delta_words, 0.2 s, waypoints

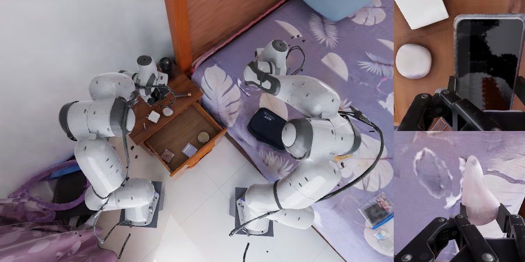R 315 994 635, -9 99 13, -69 3 -72, 44. L -236 1102 602, -1 100 3, -65 -3 76, 79. Camera 1163, 1 95 31, 100 -1 0

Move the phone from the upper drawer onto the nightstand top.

R right 0 tipaway 0 close 40 L left 16 down 33 away 32 tipnear 1 close 40
